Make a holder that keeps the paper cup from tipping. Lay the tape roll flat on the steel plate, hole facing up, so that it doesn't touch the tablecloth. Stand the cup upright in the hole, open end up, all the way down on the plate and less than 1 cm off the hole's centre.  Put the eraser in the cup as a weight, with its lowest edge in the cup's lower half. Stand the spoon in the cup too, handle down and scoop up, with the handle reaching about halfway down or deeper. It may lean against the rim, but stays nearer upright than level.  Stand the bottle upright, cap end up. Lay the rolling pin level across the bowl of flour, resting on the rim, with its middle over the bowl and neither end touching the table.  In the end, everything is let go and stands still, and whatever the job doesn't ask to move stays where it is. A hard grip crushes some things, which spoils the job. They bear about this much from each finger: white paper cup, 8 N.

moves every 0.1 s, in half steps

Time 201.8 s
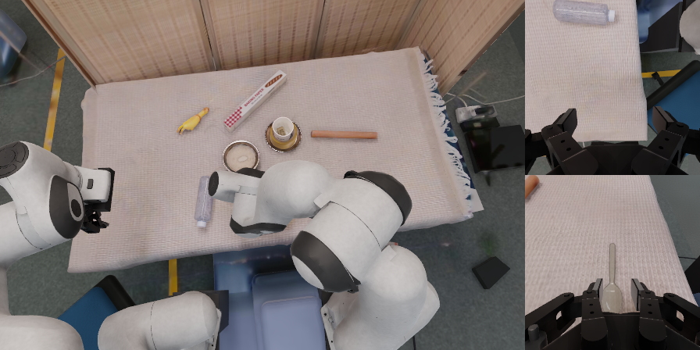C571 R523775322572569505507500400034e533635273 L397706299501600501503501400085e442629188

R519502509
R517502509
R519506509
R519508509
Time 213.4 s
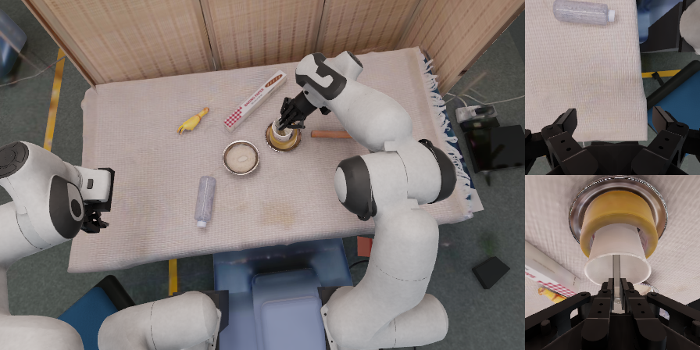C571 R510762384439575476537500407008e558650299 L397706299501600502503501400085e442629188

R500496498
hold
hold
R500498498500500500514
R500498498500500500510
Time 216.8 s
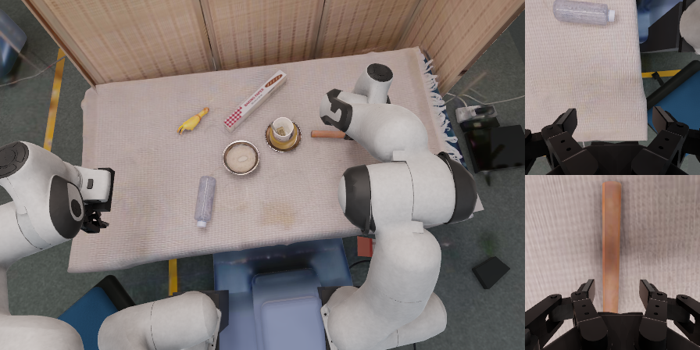C571 R571770384498600500497500400052e558640289 L397706299501600502503501400085e442629188

R508504511499502492500
R508504511499502492500
R508504511499502492500
R508504511499502492500
R508504511499502492500
R508504511499502492500
R506506511499502494500
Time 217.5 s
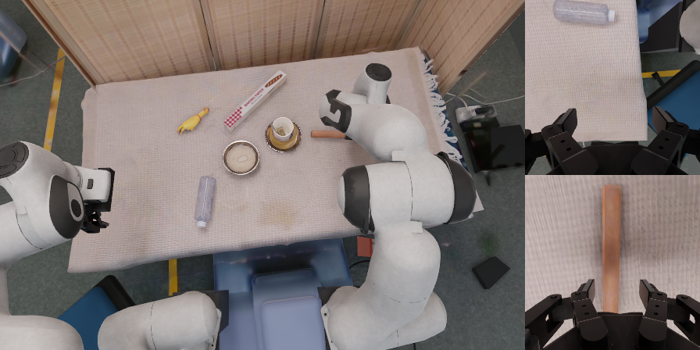C571 R572770384500600499497499400052e557640289 L397706299501600502503501400085e442629188

R504506511
R503506509
R503506507
R503504507
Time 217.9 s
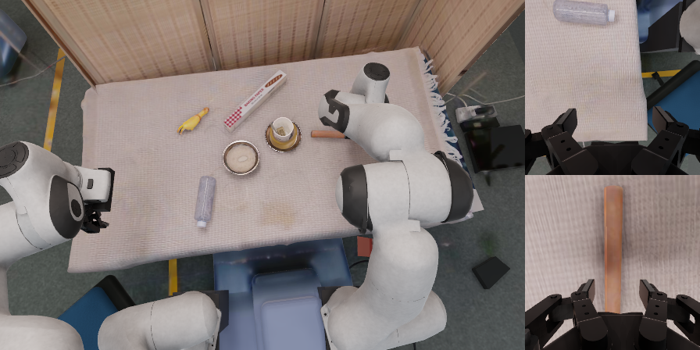C571 R572771385501600499497499400052e557640290 L397706299501600502503501400085e442629188

R503502505
R501502504
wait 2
R501524508
R502548512
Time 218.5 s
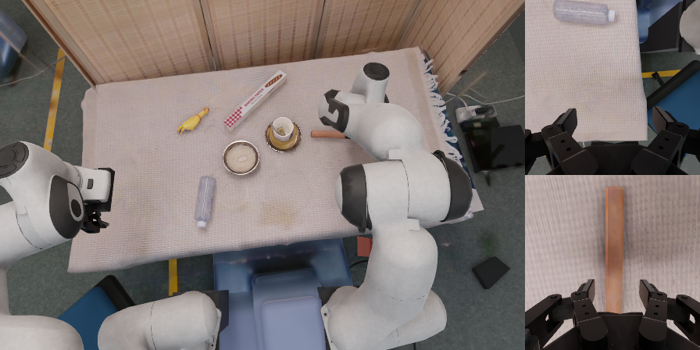C571 R572771385502600499497499400052e557641291 L397706299501600502503501400085e442629188

R502566514
R500576514
R496566512
R494552511
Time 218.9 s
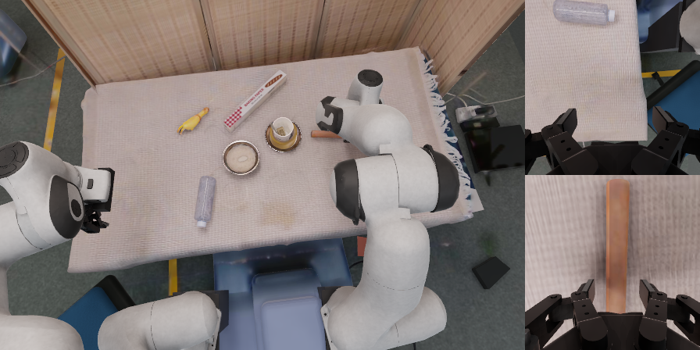C571 R573780386504600498497499400052e556646295 L397706299501600502503501400085e442629188

R492530511503502507460
R492512511503502507460
R492502509503502507460
R493498507503502509460
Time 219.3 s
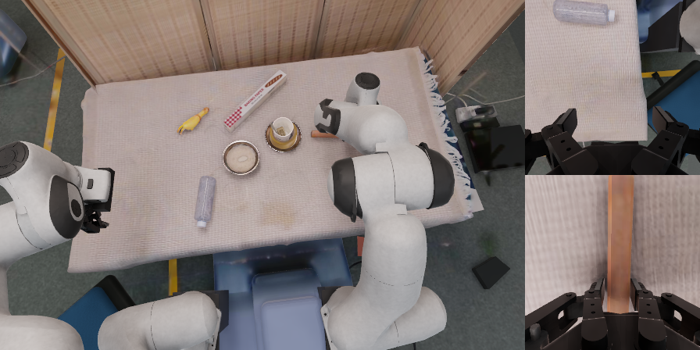C571 R573784386505600499497499400027e555648297 L397706299501600502503501400085e442629188

R493500507503502509470
R493500505503502509476
R493500505501502508476
R493500505501502508476
R493500505501502508490
R493500505501502508490
R493500505501502508490
